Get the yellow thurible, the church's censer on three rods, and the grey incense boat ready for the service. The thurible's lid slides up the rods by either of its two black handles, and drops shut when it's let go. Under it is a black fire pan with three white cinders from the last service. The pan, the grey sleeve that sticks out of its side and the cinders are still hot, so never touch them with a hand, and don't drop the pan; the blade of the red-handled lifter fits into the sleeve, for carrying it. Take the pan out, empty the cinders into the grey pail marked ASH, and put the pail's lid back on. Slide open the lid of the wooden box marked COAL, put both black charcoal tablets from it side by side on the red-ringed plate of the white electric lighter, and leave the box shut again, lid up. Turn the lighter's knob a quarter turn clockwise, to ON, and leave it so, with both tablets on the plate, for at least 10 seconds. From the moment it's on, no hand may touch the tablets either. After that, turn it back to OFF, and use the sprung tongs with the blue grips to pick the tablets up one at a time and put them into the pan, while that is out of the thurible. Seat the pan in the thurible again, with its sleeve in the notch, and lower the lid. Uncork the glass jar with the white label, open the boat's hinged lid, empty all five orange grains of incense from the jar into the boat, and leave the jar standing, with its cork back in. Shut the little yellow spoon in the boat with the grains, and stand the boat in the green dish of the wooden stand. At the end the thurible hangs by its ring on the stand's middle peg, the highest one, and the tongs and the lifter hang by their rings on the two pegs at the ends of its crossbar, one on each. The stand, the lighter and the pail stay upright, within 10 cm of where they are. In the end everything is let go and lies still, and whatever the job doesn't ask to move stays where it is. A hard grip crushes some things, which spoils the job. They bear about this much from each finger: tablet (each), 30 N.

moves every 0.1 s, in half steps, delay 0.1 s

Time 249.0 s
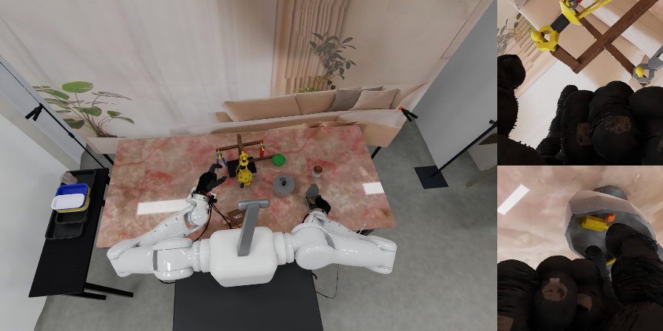C560 R590838390461571558414494450017e621748304 L470779404591495541458500591048e382764303

R471442499494470483500
R461448503493466481500
R457452507493466481500
R455452517491468482500
R456452523491468482500
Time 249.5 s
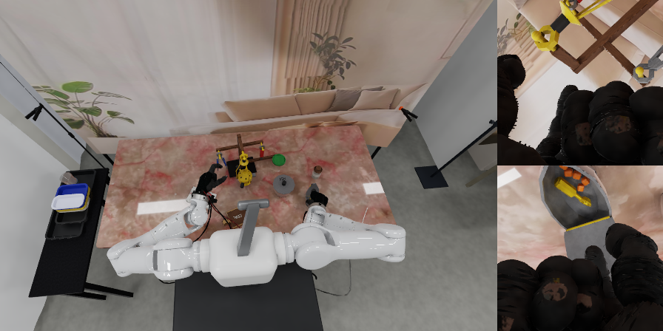C560 R582825391459580543429501430017e624734310 L470779404591495541458500591048e382764303

R462450532494466483500
R468454535492466484500
R479458539492468484500
R485458543492468484500
R500466542492468484500
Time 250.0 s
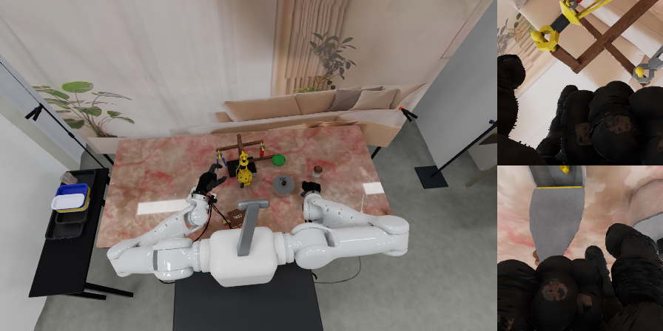C560 R573816398461589523454503411017e625726314 L470779404591495541458500591048e382764303

R513470545493468486500
R533480542490468485500
R543484539492470484500
R537488527497482488500
R531494518497488493500
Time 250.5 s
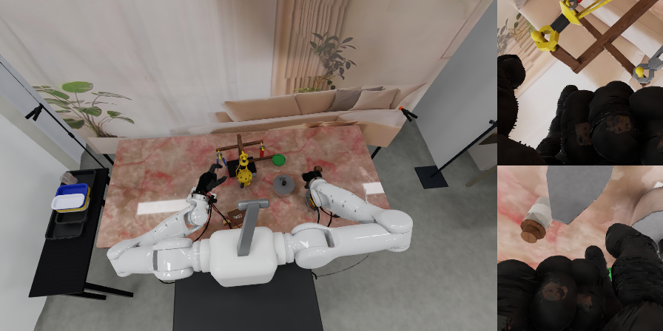C560 R577811407469595505481499402017e624720316 L470779404591495541458500591048e382764303

R528500511496488495500
R530498512497492495500
R527498509498492496500
R520500508498492496500
R519500507498494496500
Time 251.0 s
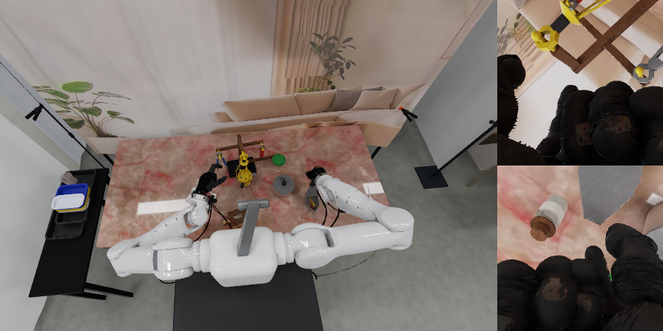C560 R584811409472596499490496401017e624717317 L470779404591495541458500591048e382764303

R513500505498496496500
R515500504498496496500
R513500505497494499500
R511500504
R505500502
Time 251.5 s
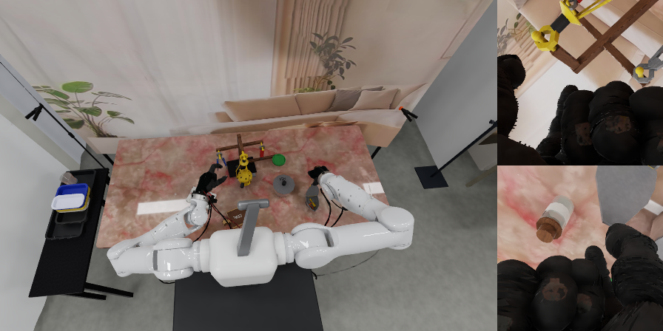C560 R587811410474597496494495400017e624716317 L470779404591495541458500591048e382764303

hold
hold
R500514496
R501526493
R499536489
R499536489
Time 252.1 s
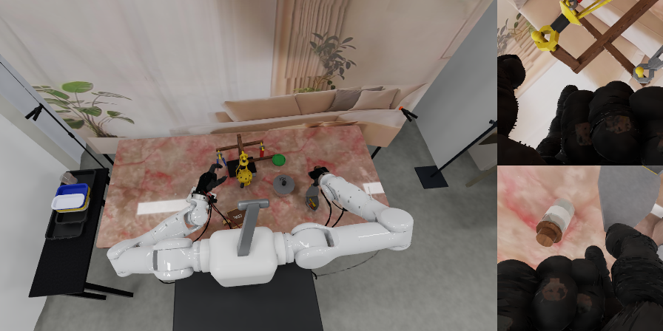C560 R588814410475597496495495400017e624718317 L470779404591495541458500591048e382764303

R498526481511500504500
R499514474522498505500
R506512457527496505500
R506508453532496507500
R508510447532498507500
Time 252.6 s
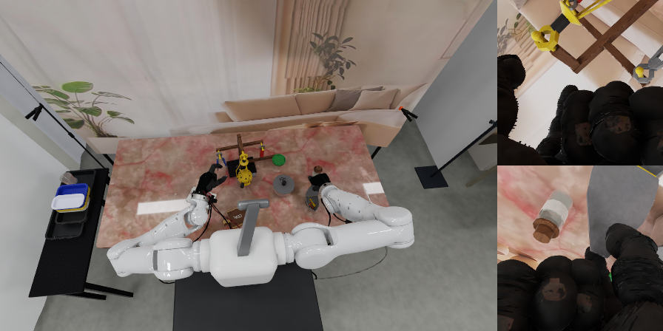C560 R587817406470594515496515401017e624716317 L470779404591495541458500591048e382764303

R505512446531502510500
R505518446529506510500
R504524443529508510500
R505530445525512510500
R504534447521516512500
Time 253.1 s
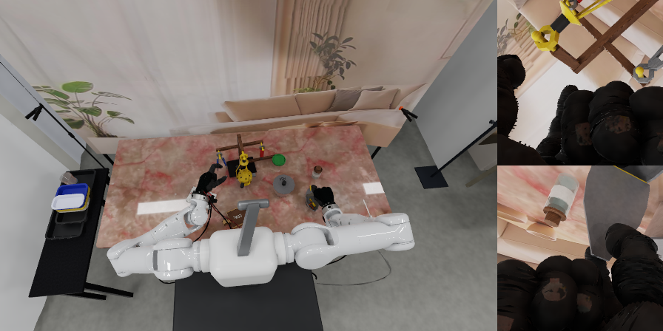C560 R588818394464582544491544411017e624722315 L470779404591495541458500591048e382764303

R509534454516518510509
R515536457511520510509
R521536465510522511515
R525538468507524510512
R523540474506518508513
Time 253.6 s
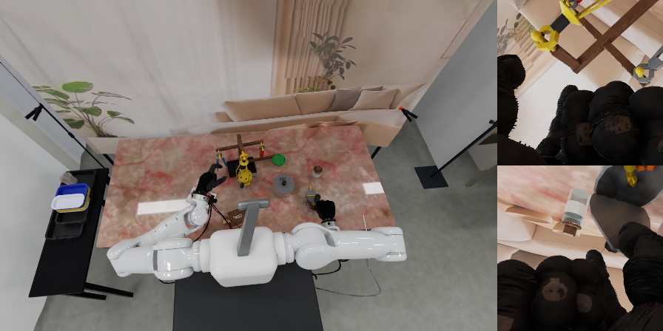C560 R593826385466571561471554421032e624737308 L470779404591495541458500591048e382764303

R519542475504512509508
R516546481503508507500
R509548487504506505500
R503530492e486538471
R500526496503502501500e484532472
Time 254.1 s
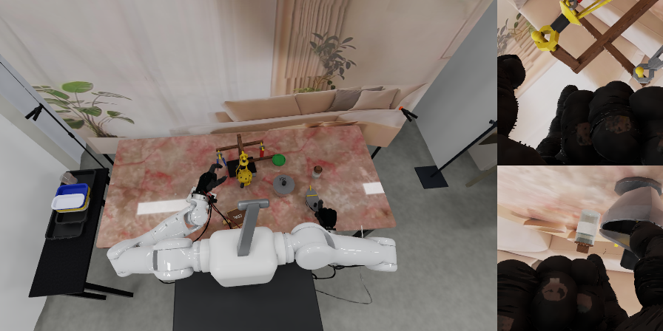C560 R596836380468567567462556426041e621749302 L470779404591495541458500591048e382764303

R504528494502502499500
R502530490502500499500
R500518496
R501510493
R502506490e491510477
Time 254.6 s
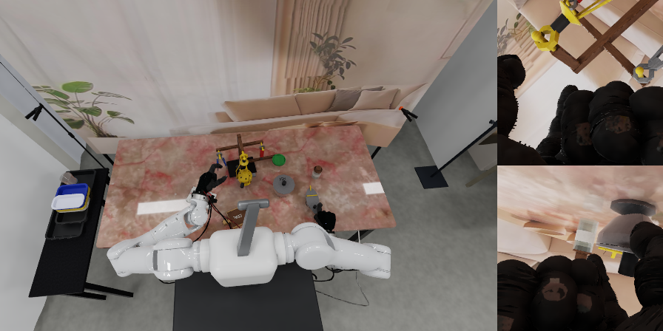C560 R597841379468566568463557427041e618755298 L470779404591495541458500591048e382764303

R500506487e492510473
R507508481
R502508481
R502506486
R500504491
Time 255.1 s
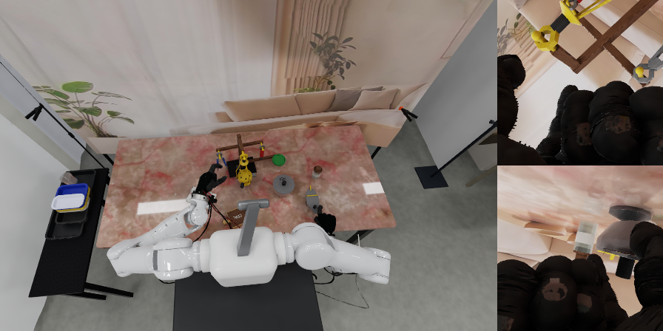C560 R597842376468566568463557427042e617756294 L470779404591495541458500591048e382764303

R500502496e495506489
Re495504489
hold
hold
hold
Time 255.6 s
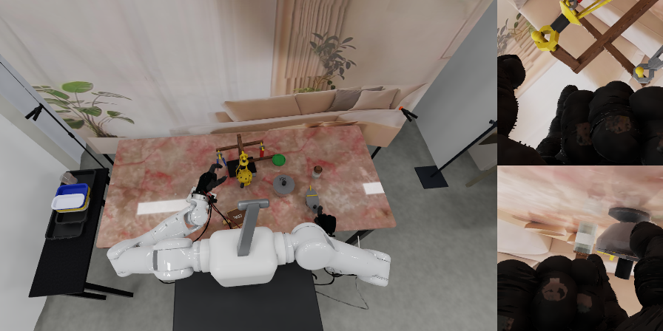C560 R597843375468566568463557427042e616756293 L470779404591495541458500591048e382764303

hold
R515502508498488492510
R528502518497474484510
R539496526496470478513
R535494527498470477509
R526492527499468479513
R523490529497468479510
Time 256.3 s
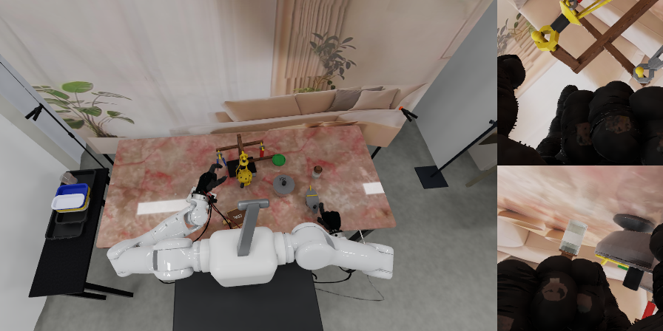C560 R602843379463573558489558420061e619752298 L470779404591495541458500591048e382764303

R519486531497470479514
R516484532499470479510e509482518
R510484531499468480516e506484517
R509482533499470480512
R505480533499470479505
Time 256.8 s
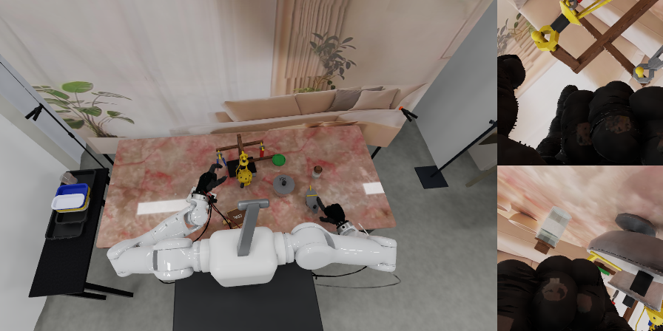C560 R604841384461581544522555419085e621747304 L470779404591495541458500591048e382764303

R499478536499470480500
R497478535501470479500
R494478534501470479500
R490478534501470479500
R488476535502470481500
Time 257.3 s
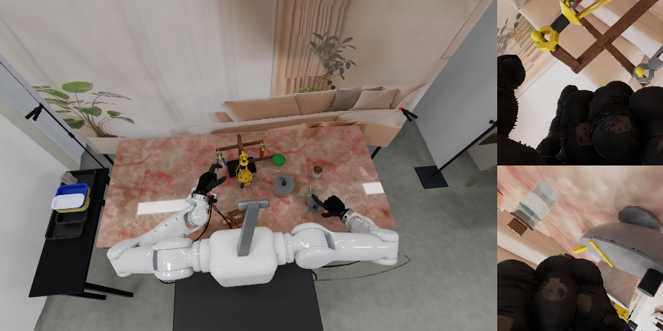C560 R602838391465588532553546429087e622744309 L470779404591495541458500591048e382764303

R485476534502470481500
R485476534501470479500
R485476534502470481500
R481476535502470481500
R481478534504470480500
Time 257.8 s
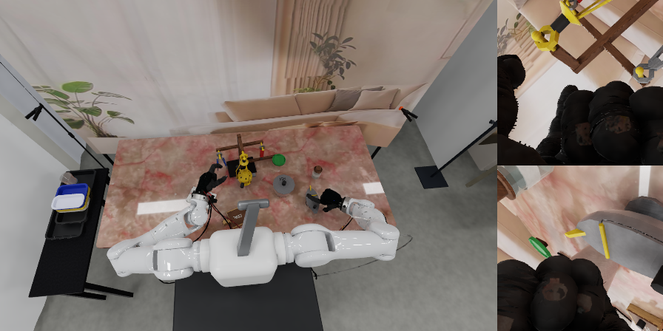C560 R598834396474594521579533448087e622742314 L470779404591495541458500591048e382764303

R478478533505470482500
R474482530503470483500
R476484529503472483500
R484486523504484489500
R487490519504484489500
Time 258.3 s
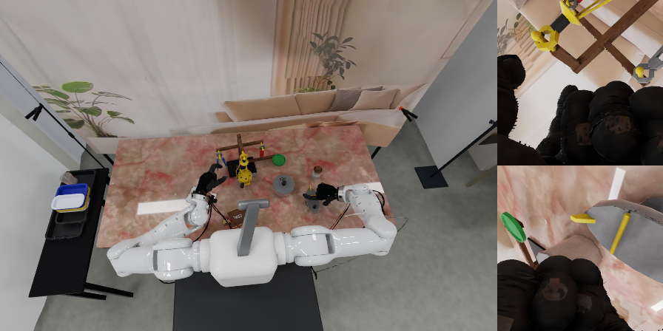C560 R593832401485597517594519471087e621744318 L470779404591495541458500591048e382764303

R485498511502478486500
R485492514502482490500
R487494515503480488500
R488500512502474481500
R486502513502470481500
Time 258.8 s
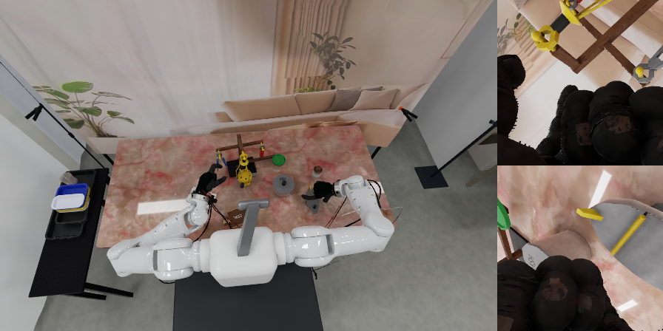C560 R591832403495599515599506489087e620746322 L470779404591495541458500591048e382764303

R488502512504470480500
R493500512504484489500
R493494508
R497498504
hold
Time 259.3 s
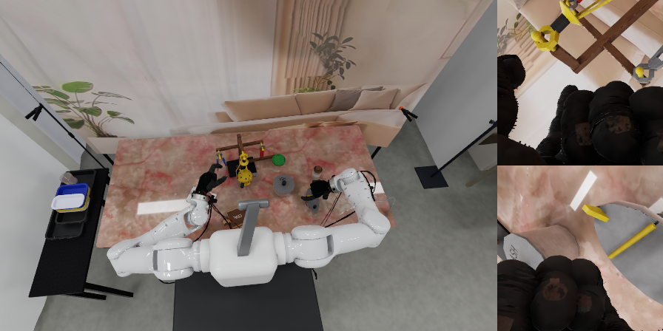C560 R589833404503599517600496504087e618748326 L470779404591495541458500591048e382764303

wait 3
R499514503
R499528503500498500500
R498536501
R496536502
R498536501
R498538501
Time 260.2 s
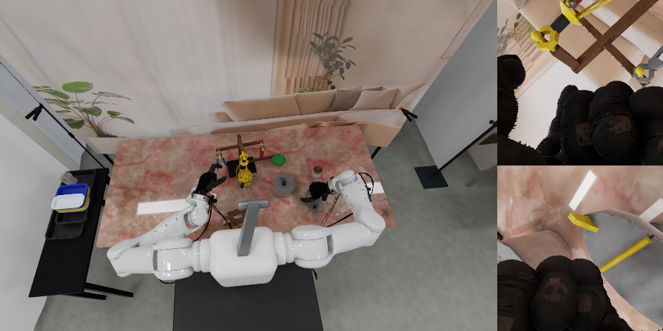C560 R589840405503598517600496505087e616752328 L470779404591495541458500591048e382764303

R498522501501500502464
R497506499501500502464
R504502500499500498484
R504504498499500498488
R504504498499500498488
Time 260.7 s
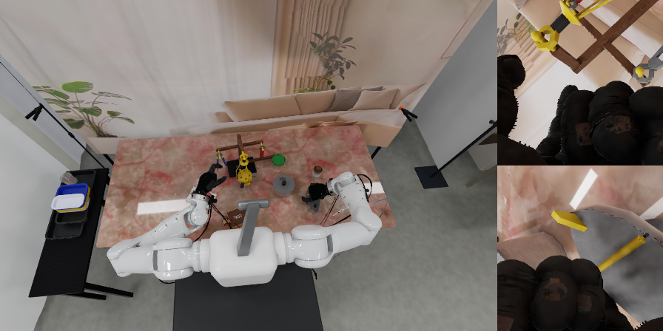C560 R588843405502599517600497506068e614754329 L470779404591495541458500591048e382764303

R504504498500500500488
R502488499
R502472499
R502460499
R503458501500500500493
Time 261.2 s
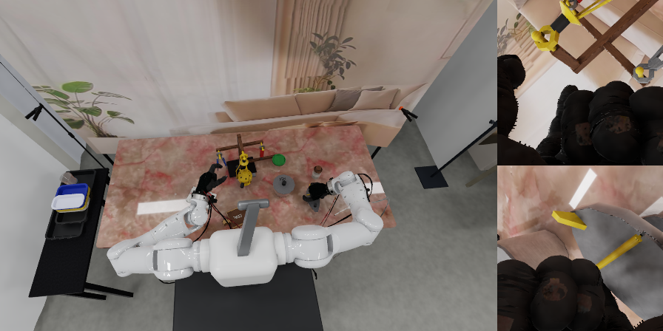C560 R589841404502599517600497506063e615752329 L470779404591495541458500591048e382764303

R501472502500500500493
R500486504502500499493e507484501
R500494504
R502494504
R500492504
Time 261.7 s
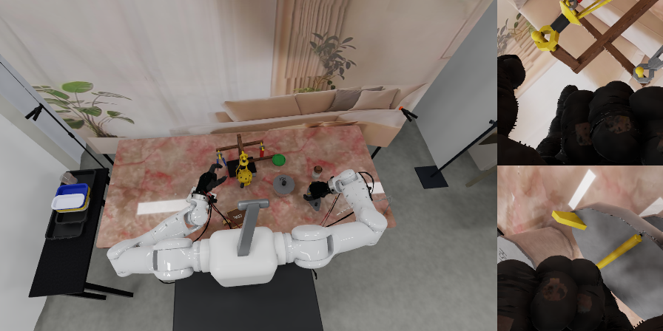C560 R589837404503599516600496505063e617749328 L470779404591495541458500591048e382764303

R500492504
R501496502
hold
hold
hold
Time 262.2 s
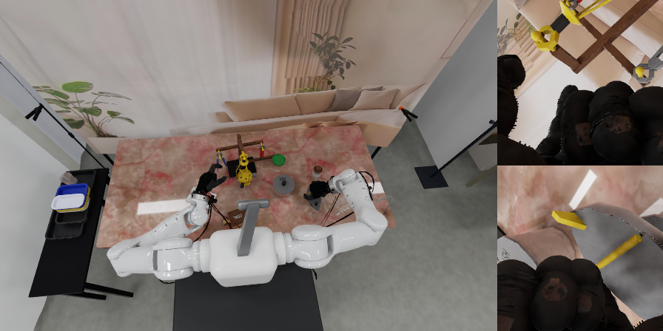C560 R589836405503599517600496505063e617749328 L470779404591495541458500591048e382764303

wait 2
R492486526501506502490
R487474553501512502490
R482470560502514504490
R477470562504512503490
R473470564504512503490
R473470559502512504490
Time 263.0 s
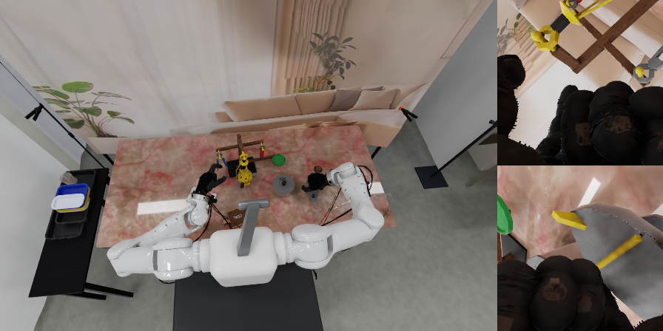C560 R586831416504599517600497495063e614750332 L470779404591495541458500591048e382764303

R470472559502512504490
R467472565504512503490
R466474558504510503490
R463474557502510504490
R462476560502512504490
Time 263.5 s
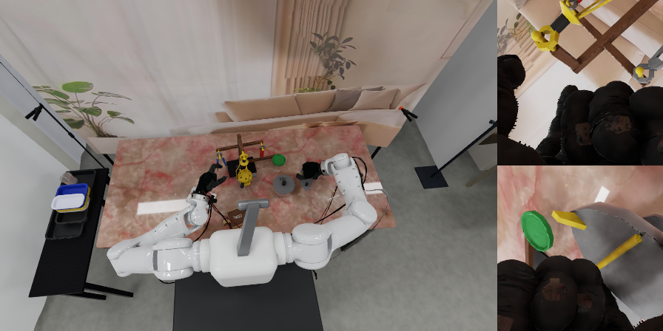C560 R580825430504598517599499485063e610752339 L470779404591495541458500591048e382764303

R461476558504510503490
R458476556502510504490
R455478559502512504490
R457478554502510504490
R454480553502510504490
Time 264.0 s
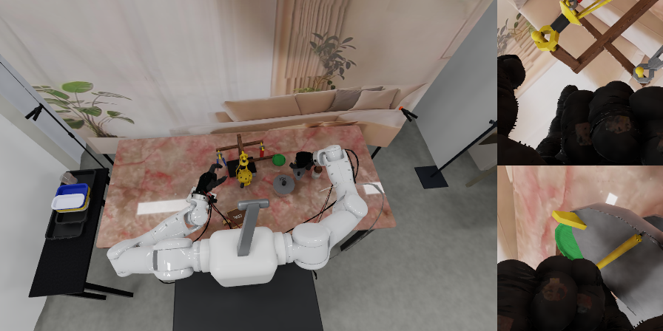C560 R571820443504598518597501475063e603754347 L470779404591495541458500591048e382764303

R452482558502512504490
R450484553502510504490
R448488549502512504490
R448492549502514504490
R447492543502512504490
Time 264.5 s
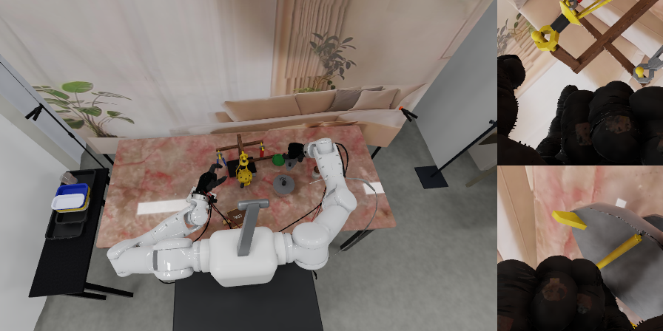C560 R562817456504598518593503464063e594756355 L470779404591495541458500591048e382764303

R464494526502506504490e480496518
R468502517502506504490e487498511
R476512516502508499490
R470512512500508500490
R473510508499506503490
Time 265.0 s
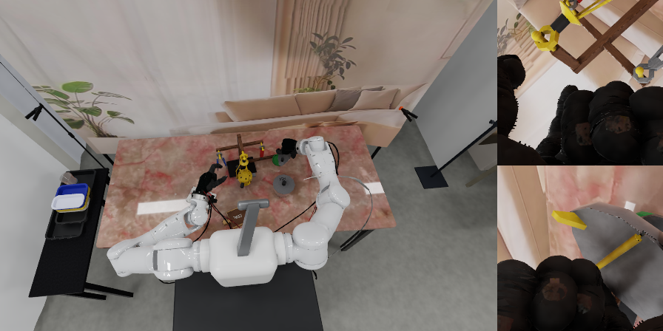C560 R554817463504598519590505456063e589756358 L470779404591495541458500591048e382764303

R477508507499504503490
R481508507501506502490
R480508505
R479508503501504502490
R480506505
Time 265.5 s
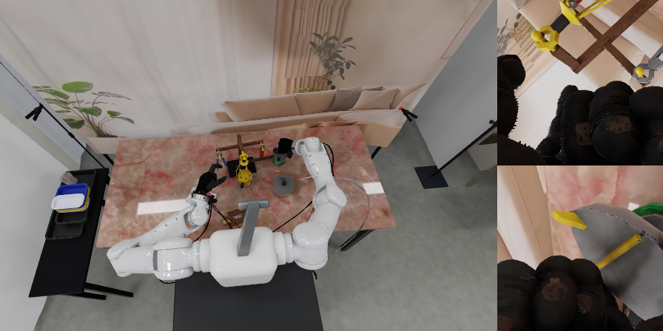C560 R550819465504598519587506452063e586758359 L470779404591495541458500591048e382764303

R484504503
R490502503
R496500502
R496498502
R494498501
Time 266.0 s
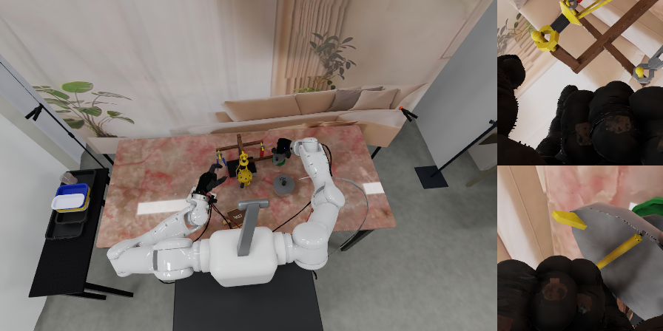C560 R549820465504598519587506451063e585759359 L470779404591495541458500591048e382764303

R496500500
R496500500
hold
hold
hold
hold
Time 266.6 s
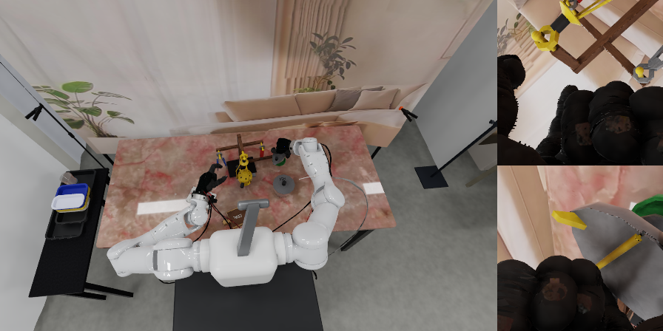C560 R548820465504598519587506451063e584759359 L470779404591495541458500591048e382764303

hold
R500508500498502501490
R500514500
R500512500
R500512500498500501490
R499514498
R500510500
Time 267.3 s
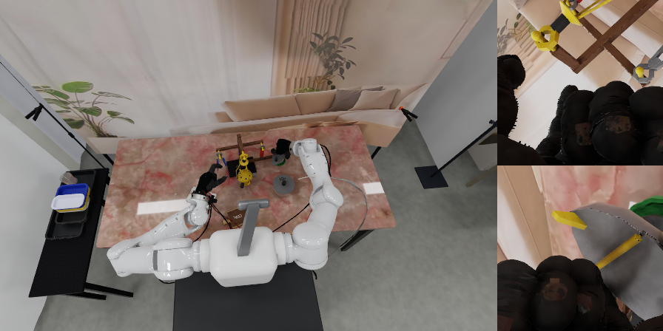C560 R548823465503598518586506450063e583760360 L470779404591495541458500591048e382764303

R500508500
R500512500
R500508500
R500504500498500501530
R500500500498498501530
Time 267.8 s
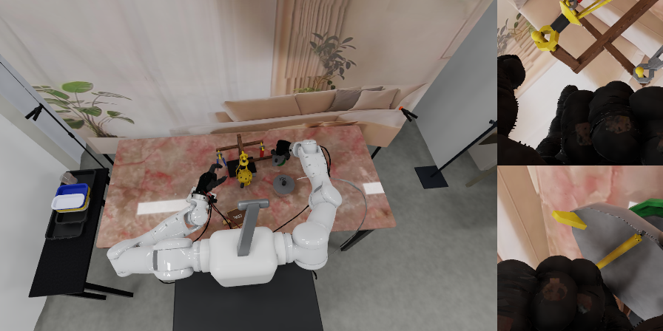C560 R548825465503598518586507450067e582760360 L470779404591495541458500591048e382764303

R500500500500498500518
hold
R504504498
R504504498
R504504498
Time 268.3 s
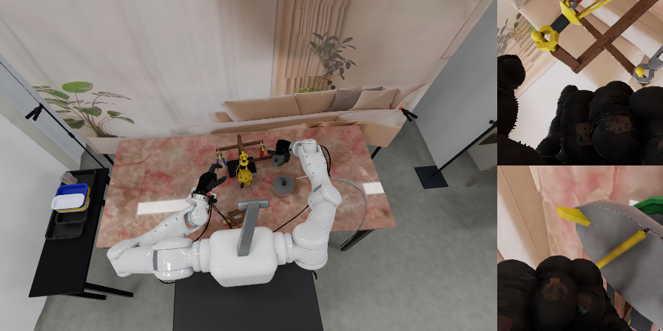C560 R548824465502598518587507451088e582759360 L470779404591495541458500591048e382764303

hold
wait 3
R500470500
R500440500
R509424496503500501500
R521426488507498501500
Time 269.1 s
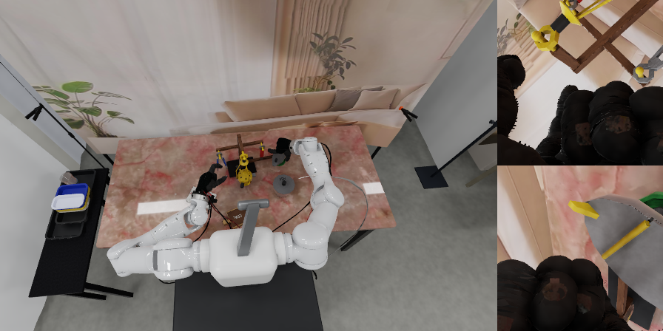C560 R548818465503598517587506451088e585759359 L470779404591495541458500591048e382764303

R540452472505498502500
R554474459
R557488457
R538492473e543482473
R528492475e536480478
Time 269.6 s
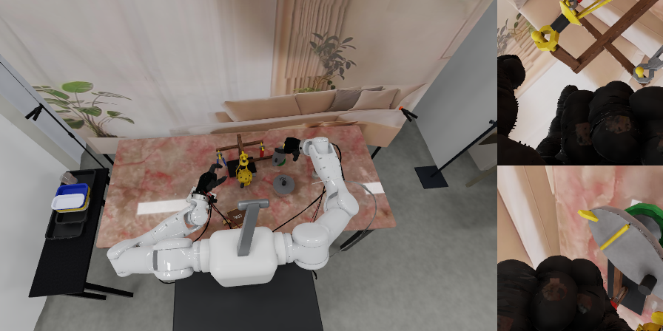C560 R558808457501598520587509451088e597758350 L470779404591495541458500591048e382764303

R528490475
R527488478499502498500
R522492481
R517494485497500499500
R515496489
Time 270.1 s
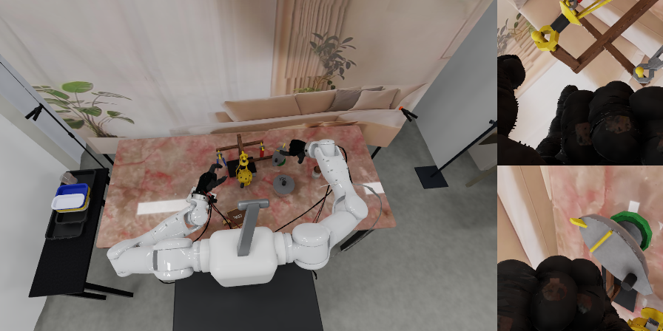C560 R564806452502598519587508451088e604754346 L470779404591495541458500591048e382764303

R511494490e516482492
R508494489e516480492
R514494491
R512492492499502498500
R505494496
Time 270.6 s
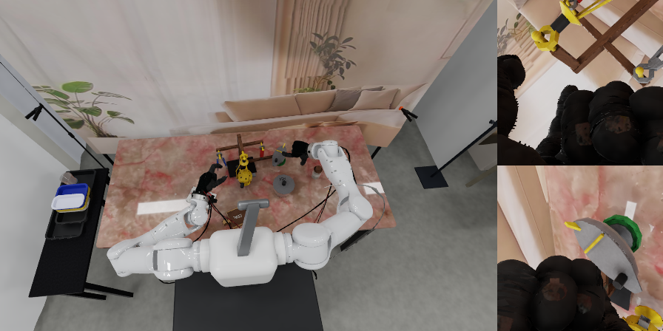C560 R567805450502598518587507451088e607752344 L470779404591495541458500591048e382764303

hold
hold
hold
hold
hold
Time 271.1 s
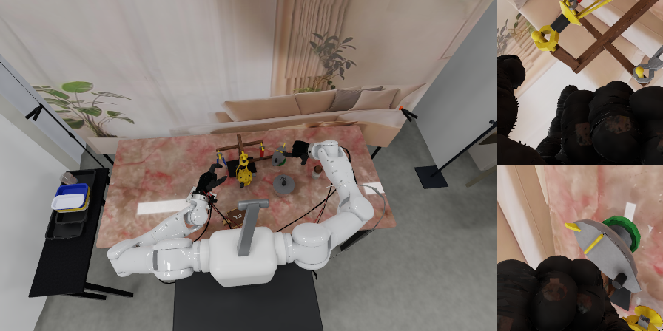C560 R567805449503598518586506450088e608751343 L470779404591495541458500591048e382764303

hold
hold
hold
hold
hold
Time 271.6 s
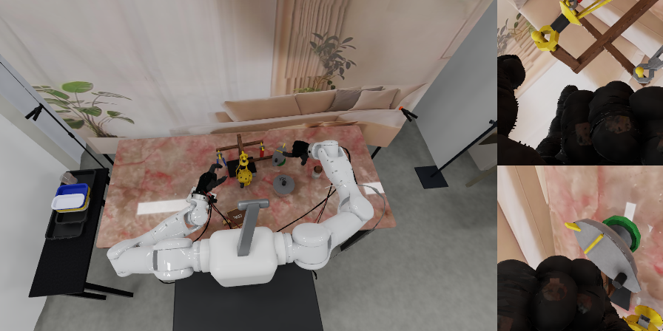C560 R567805449503598518586506450088e608751343 L470779404591495541458500591048e382764303

hold
hold
hold
hold
hold
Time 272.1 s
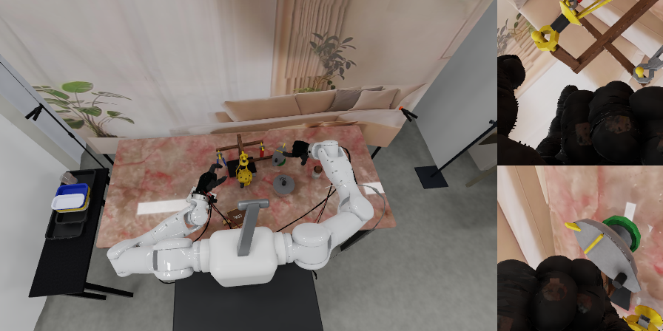C560 R567805449503598518586506450088e608751343 L470779404591495541458500591048e382764303

done
